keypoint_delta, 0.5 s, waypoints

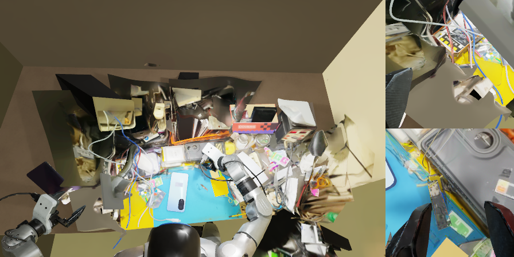R 78 990 297, -52 80 31, 57 5 82, 41. L -363 798 105, 43 59 69, 86 -3 -51, 82. Camera 1055, 2 91 41, 100 -2 0

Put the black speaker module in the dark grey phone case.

R488501500503503457472504463
